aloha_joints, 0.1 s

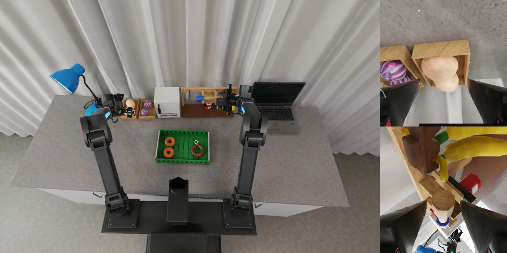R joints -8 137 101 -10 -42 -98, 594 -215 174, 59 59 -55, -67 -2 -74, 48. L joints 15 140 97 -14 14 20, 563 357 84, 57 -9 -81, 16 99 0, 70. Camera -133 -39 1094, 50 0 -86, 0 -100 0
[0.261, 2.442, 1.695, -0.236, 0.237, 0.347, 0.83, -0.133, 2.395, 1.764, -0.178, -0.728, -1.704, 0.58]

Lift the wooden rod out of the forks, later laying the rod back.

[0.262, 2.438, 1.691, -0.241, 0.237, 0.357, 0.84, -0.131, 2.405, 1.776, -0.174, -0.722, -1.699, 0.58]
